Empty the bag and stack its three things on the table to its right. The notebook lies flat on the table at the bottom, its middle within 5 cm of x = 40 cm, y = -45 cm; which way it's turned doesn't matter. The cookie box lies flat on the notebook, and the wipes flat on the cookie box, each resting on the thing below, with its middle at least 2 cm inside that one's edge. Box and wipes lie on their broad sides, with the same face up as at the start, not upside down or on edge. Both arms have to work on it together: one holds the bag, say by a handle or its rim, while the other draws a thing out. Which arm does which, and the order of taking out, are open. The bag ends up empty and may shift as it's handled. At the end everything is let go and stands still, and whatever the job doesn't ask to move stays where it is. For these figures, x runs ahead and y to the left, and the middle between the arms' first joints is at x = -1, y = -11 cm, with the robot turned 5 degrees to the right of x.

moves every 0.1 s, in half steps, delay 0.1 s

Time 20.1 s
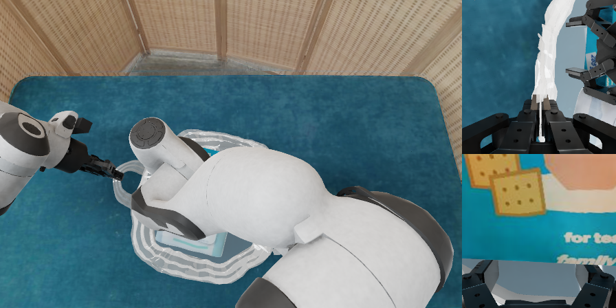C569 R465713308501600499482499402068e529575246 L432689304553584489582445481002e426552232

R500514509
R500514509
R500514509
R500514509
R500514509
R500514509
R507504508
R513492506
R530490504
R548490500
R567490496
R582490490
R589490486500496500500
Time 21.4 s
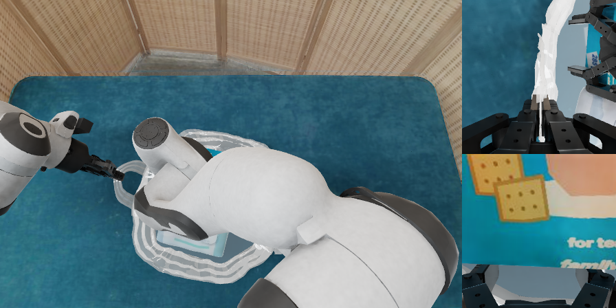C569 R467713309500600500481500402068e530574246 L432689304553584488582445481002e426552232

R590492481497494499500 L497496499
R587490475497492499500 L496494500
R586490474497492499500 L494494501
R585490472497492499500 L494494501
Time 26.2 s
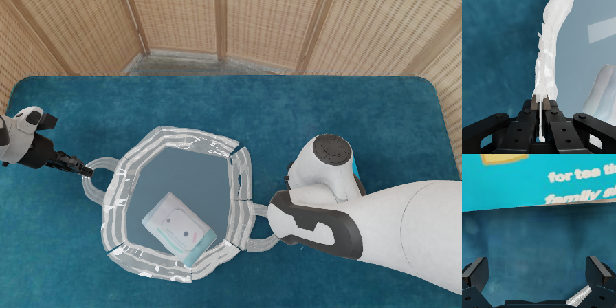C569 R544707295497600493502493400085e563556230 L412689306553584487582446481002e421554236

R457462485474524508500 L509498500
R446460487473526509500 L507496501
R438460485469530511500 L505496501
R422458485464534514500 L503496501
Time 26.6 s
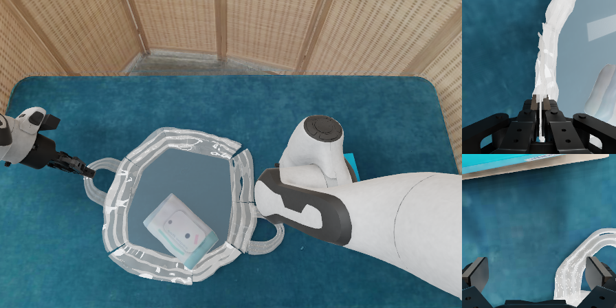C569 R538703295493598483492483402085e561555229 L413689306553584487581445480002e421555237

R410460487462536517500 L503496501
R403466491460538518500 L503496501
R398474491460538518500 L503496501
R395482493458538519500 L503496501
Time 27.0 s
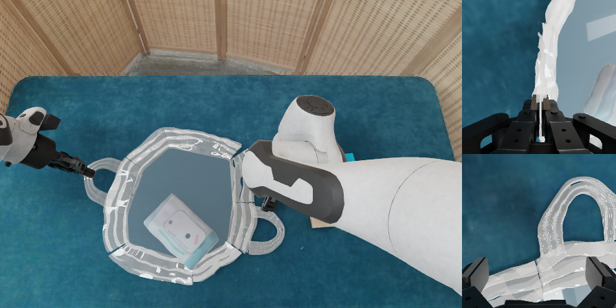C569 R525697294482593468474465410085e560557231 L413689306553584487581445480002e421555237

R393486494458536519500
R393490494458536519500
R391492495458536519500
R399496496461536520500
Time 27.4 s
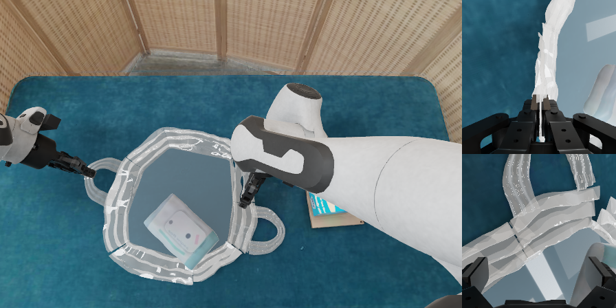C569 R513696294472586458463450422085e561560237 L414689306553583487581445481002e421555237

R406496496464532518500
R419494495469526518500
R441490497476518514500
R450488496480516514500
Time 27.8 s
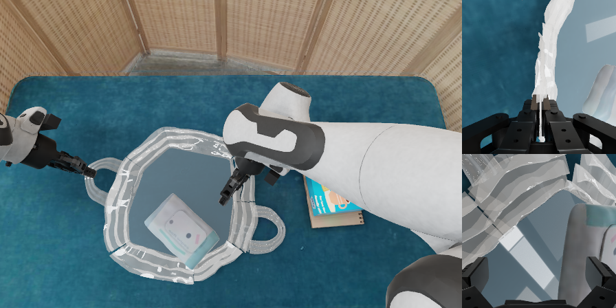C569 R502698294460578452455438436085e561566243 L414689306554583487581445481002e421555237

R454484496482514513500
R454482496482512513500 L497502502
R456482495484510512500 L497502502
R458482494486510512500 L497502502
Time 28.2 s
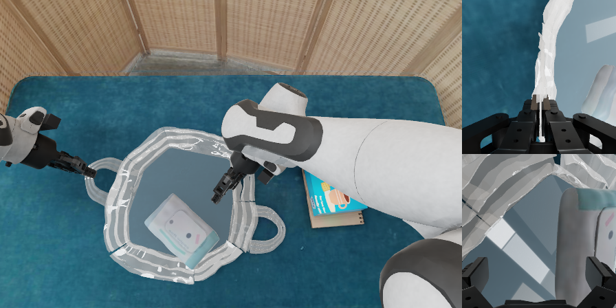C569 R498698294456574450452433443085e561569246 L414689306554583487581445481002e421554236

R458482494486510512500 L497502502
R459482493486510512500 L497502502
R465482495486510512500 L497502502
R469482495488506511500 L497502502
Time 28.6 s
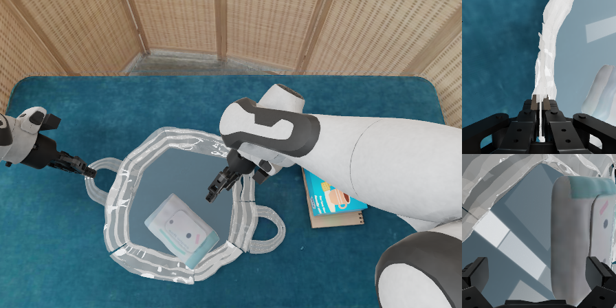C569 R494699294452571449451430448085e561570248 L414689306554583487581445482002e421554236

R476480495492504509500 L497502502
R479480496492502509500 L497502502
R479478496493502508500 L497502502
R481478495493502508500 L497502502
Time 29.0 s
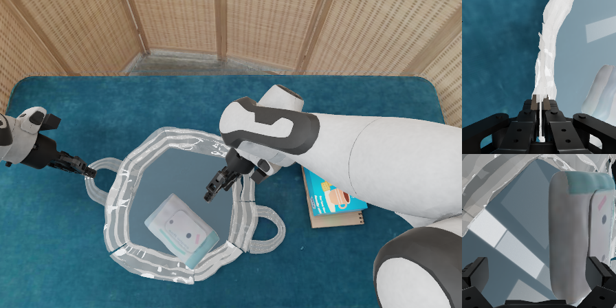C569 R493699294451570448451428450085e561571249 L414689306554583487581445482002e421554236

R484482496495502507500 L497502502
R491488496499500505500 L497502502
R496494498
hold
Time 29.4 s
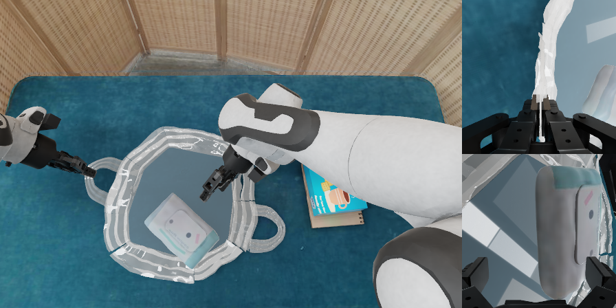C569 R491697294449567447452426453085e561571249 L414689306553584487582445481002e421554236

hold
R504500500
R504500500
R504500500
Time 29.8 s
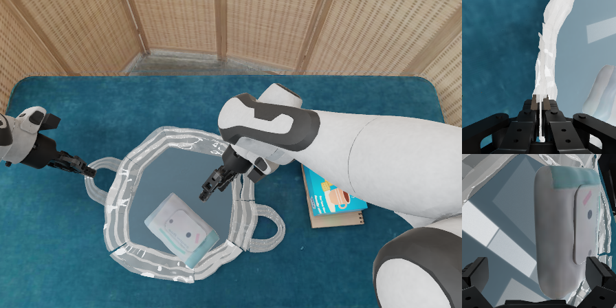C569 R490696293448567447453426452085e561571249 L414689306553584487582445481002e421554236

R503500498
hold
hold
hold
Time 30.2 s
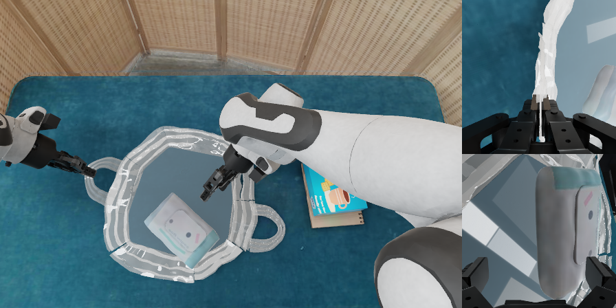C569 R491696294448567447453426452085e561571249 L414689306553584487582445481002e421554236

hold
R480510477
R460518458500496500500
R456522456
R445530453502496496500
R439538450504496495500
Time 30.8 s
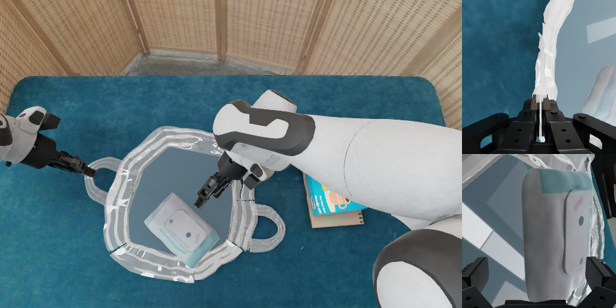C569 R487697288448565444455424453085e561571249 L414689306553584487582445481002e421554236

R448536461504496495500
R450534462
R454532464
R457530465
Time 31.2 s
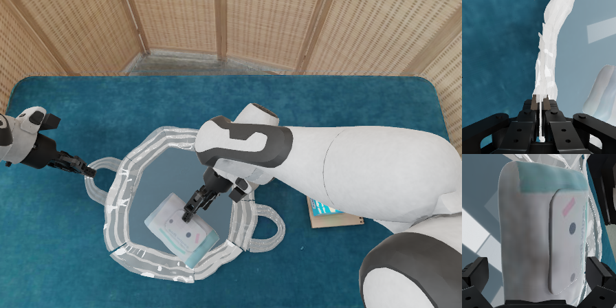C569 R479700280450565443457424451085e557572249 L414689306553584487582445482002e421554236

R457530465505502497500
R468526477505502497500
R479522487
R487520494
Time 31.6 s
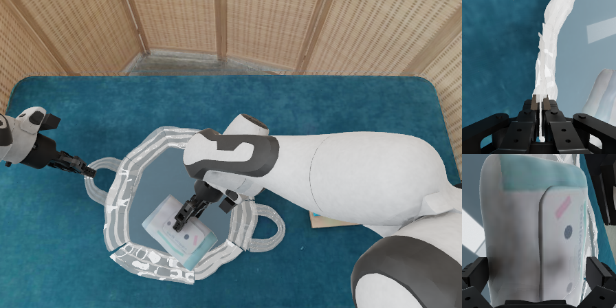C569 R474702275450565443457424451085e555572249 L414689306553584487582445482002e421554236

R491520496
R491518496502502496460
R491518496502502496460
R490518494502502496460
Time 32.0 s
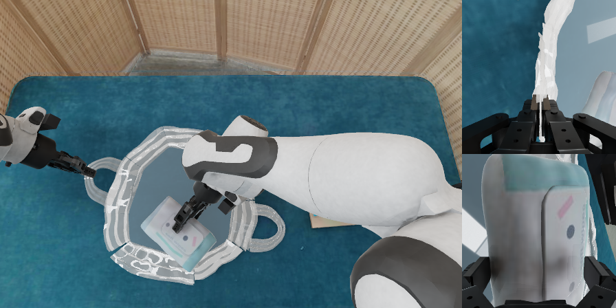C569 R474703275450566443457424451077e555572249 L414689306553584487582445482002e421554236

R488516495502502496460
R489514497502500496460
R492512498502500496460
R498490504501500497460
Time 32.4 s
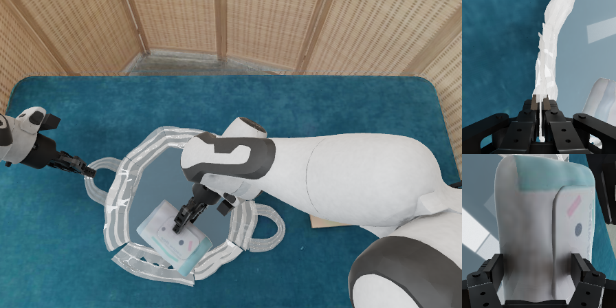C569 R473703275450566444456425451058e555572249 L414689306553584487582445482002e421554236

R502470508502500499460
R513434518495502503490
R522400527491500508490
R522410522491500508460
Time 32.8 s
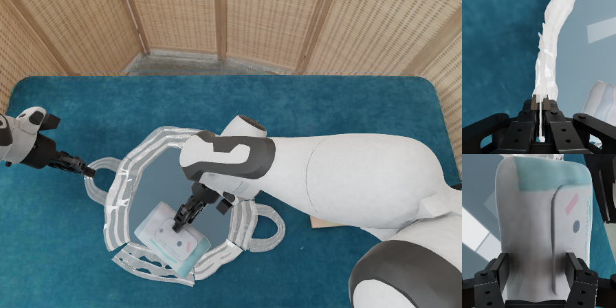C569 R472699276449564443457424452040e555570248 L414689306553584487582445482002e421554236

R522430518493500504460
R517458509495500503467
R513474502496500500477
R510480501496500500487
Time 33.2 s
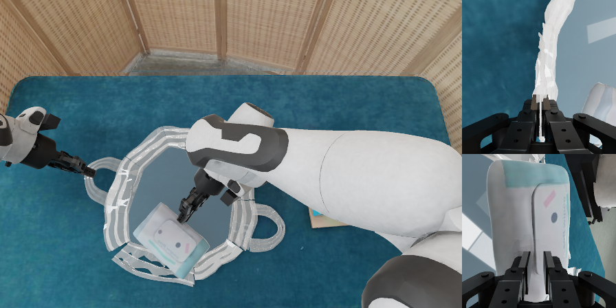C569 R474693278448563442459422453008e556568246 L414689306553584487582445482002e421554236

R510480501
R509482504
R507484505
R505490504
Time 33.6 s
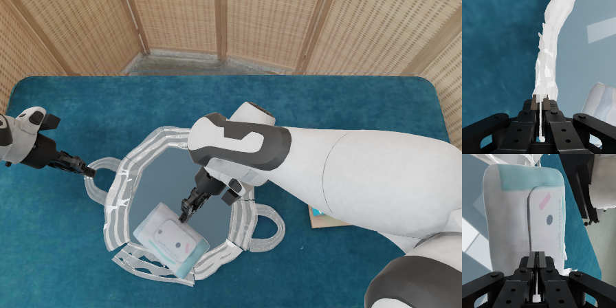C569 R475691278447561441459421454001e556567245 L414689306553584487582445482002e421554236

R503496501
hold
hold
R501504497
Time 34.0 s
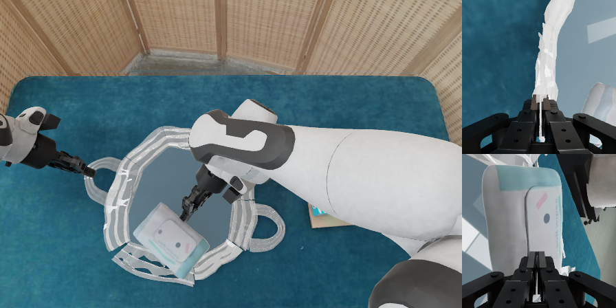C569 R475690278447561441459421454001e557567245 L414689306553584487582445481002e421554236

R502504499
R502504499
R502504499
R502504499
R502504499
R502504499
R503510501502498499540
R502518503503496498540
R504524507504494495540
R503530510506494494540
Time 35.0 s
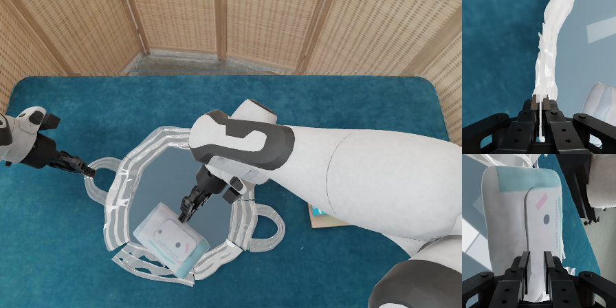C569 R475690278448562441459421454018e557567245 L414689306553584487582445481002e421554236

R501536513508494493540
R499538519508494493540
R495542519509494495540
R492544518509496495535
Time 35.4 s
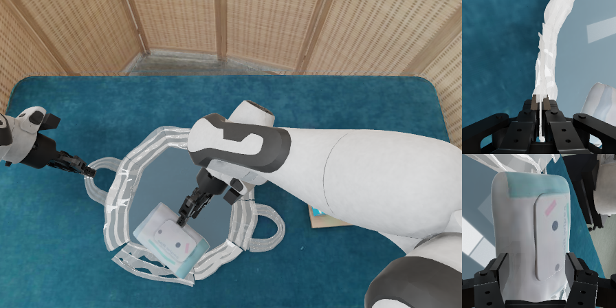C569 R476693278451564441459423451059e556568246 L414689306553584487582445481002e421554236

R479554503507496496525
R471558489507498496516
R471552489505498497507
R471546482
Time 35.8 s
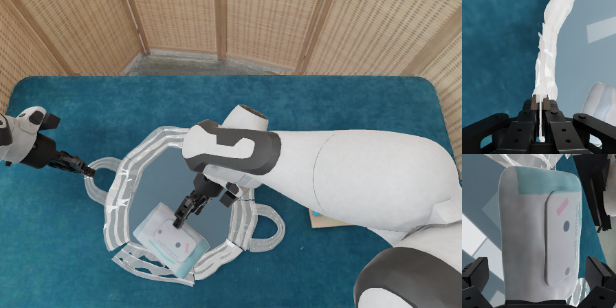C569 R474697276452565441459424450084e555570247 L414689306553584487582445481002e421554236

R473538481
R477532483
R478526485
R479522487
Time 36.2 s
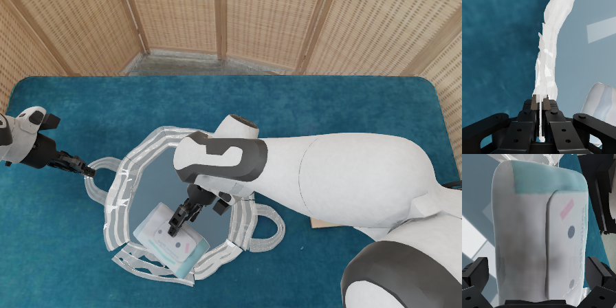C569 R471702272454566440459424449084e553572249 L414689306553584487582445481002e421554236

R478518490
R476514491
R474514492
R478514494503506501500
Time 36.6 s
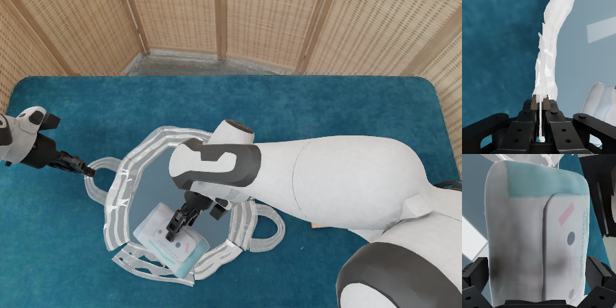C569 R470703270455566440459425448084e552572249 L414689306553584487582445481002e421554236

R479514496
R482516497
R482516497
R482516497
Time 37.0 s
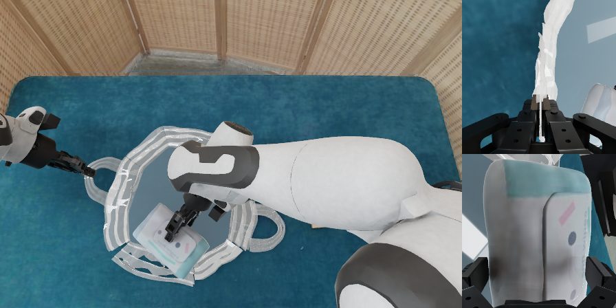C569 R469703270455567441458426448084e551572249 L414689306553584487582445481002e421554236

R482514497
R483512498
R483512498
R483510498
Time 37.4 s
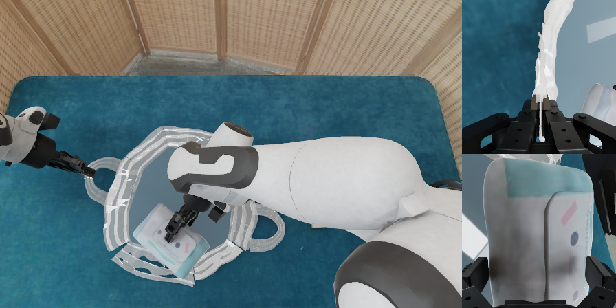C569 R469704269454567441457426449084e551572249 L414689306553584487582445481002e421554236

R486506499
R488504500
R493502499
hold
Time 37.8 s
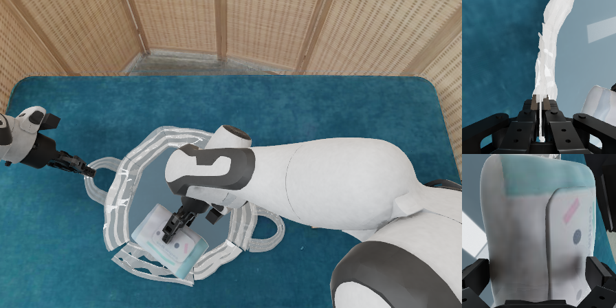C569 R467705269453567442457426449084e551573250 L414689306553584487582445481002e421554236

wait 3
R498498501
R498494501
R497494499501498502460
R497496499501498502460
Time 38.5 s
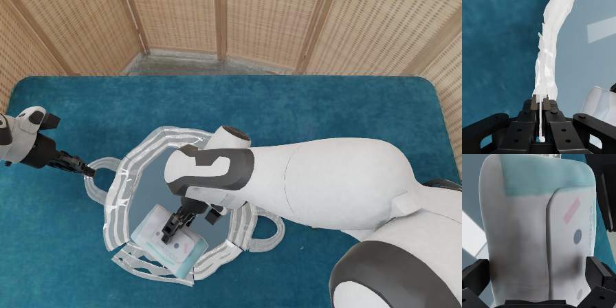C569 R467705269453567442457426448083e550573250 L414689306553584487582445481002e421554236

R497496499500500500460
R501498497500500500460
R504502495499500498460
R508504493499498498460
